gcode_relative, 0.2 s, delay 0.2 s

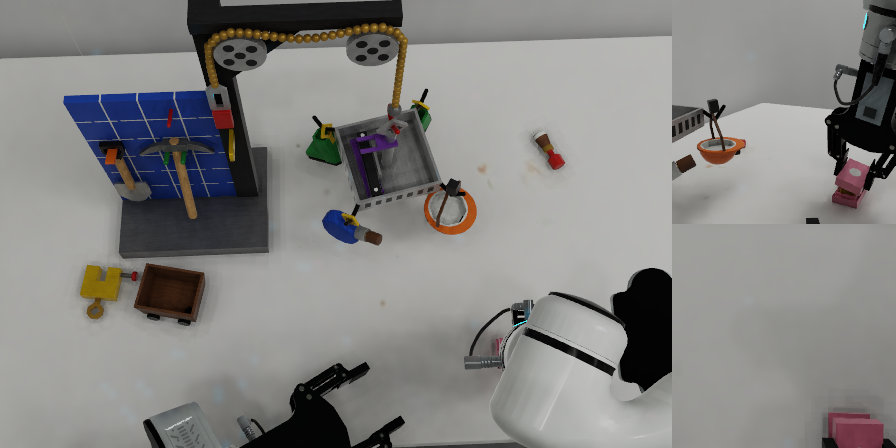R 274 -147 38, 23 -18 -96, -97 3 -24, 29. L 228 12 72, 46 -85 -26, -88 -48 1, 53. Camera 102 53 794, 39 -2 -92, -6 -100 0

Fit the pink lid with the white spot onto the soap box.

T1 G91 G1 X3.5 Y-3.9 Z-0.1 A0.0 B0.0 C0.0 S18.3
T2 G91 G1 X0.0 Y0.0 Z0.0 A0.0 B0.0 C0.0 S52.8
